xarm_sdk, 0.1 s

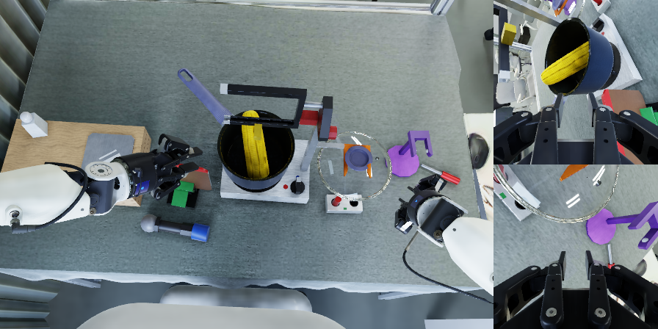R 394 -383 107, 47 -7 -88, 72 -54 43, 29. L 421 81 218, 48 -64 -60, -59 27 -76, 33. Camera 122 -36 988, 36 1 -93, 4 -100 0
right.set_servo_cartesian([394.0, -383.4, 107.0, 153.8, -11.7, 58.9])
right.set_gripper_position(278)
left.set_servo_cartesian([421.3, 80.6, 218.2, -128.1, -14.7, -132.0])
left.set_gripper_position(320)

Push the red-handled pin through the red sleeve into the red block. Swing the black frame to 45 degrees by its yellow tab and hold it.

right.set_servo_cartesian([403.0, -403.3, 103.8, 153.1, -9.8, 60.1])
right.set_gripper_position(288)
left.set_servo_cartesian([416.3, 77.1, 219.6, -124.9, -15.2, -132.9])
left.set_gripper_position(331)
